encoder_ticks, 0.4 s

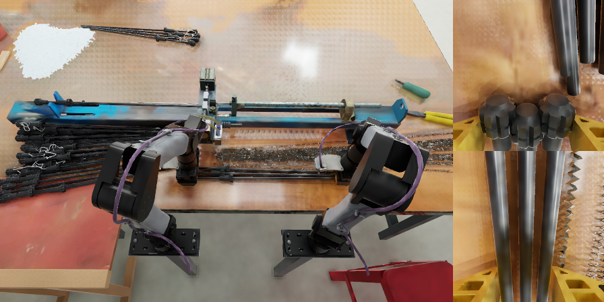R joints -26 92 48 -48 -4 -117, 219 -328 13, 0 8 -100, 100 1 0, 33. L joints -18 86 43 -45 -5 -108, 225 173 17, 6 6 -100, 100 1 6, 56. Camera -173 40 854, 50 1 -87, 1 -100 0
1747,3091,2597,1497,2001,716,33,1848,3025,2541,1534,1995,820,56

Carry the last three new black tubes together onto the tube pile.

1743,3101,2589,1512,2009,717,27,1853,3043,2529,1538,2005,825,52
